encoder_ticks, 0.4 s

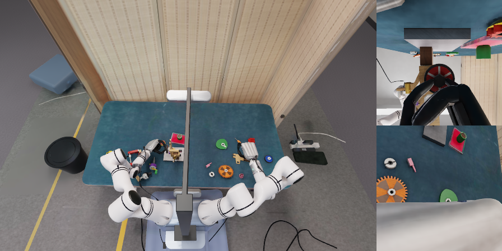R joints 31 -61 -19 -108 -71 95 -11, 364 -328 212, 33 62 -71, 89 5 46, 0, tips -19 101 109, -41 103 141, -35 73 84, -48 74 69, -61 80 56. L joints -63 -90 22 -78 48 67 -34, 437 142 88, -3 -96 -27, 100 -3 1, 19, tips 26 93 112, 52 114 136, 44 73 82, 57 75 69, 70 80 55. Camera -156 -2 1303, 54 -1 -84, -1 -100 1
2405,1350,1837,822,1238,3123,1928,0,-19,101,109,-41,103,141,-35,73,84,-48,74,69,-61,80,56,1335,1022,2297,1160,2591,2805,1661,19,26,93,112,52,114,136,44,73,82,57,75,69,70,80,55

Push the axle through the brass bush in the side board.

2405,1350,1837,822,1238,3123,1928,0,-20,101,109,-41,103,140,-35,73,84,-48,74,69,-61,80,56,1322,1014,2287,1146,2572,2807,1680,0,26,93,112,52,114,136,44,73,82,57,75,69,70,80,55
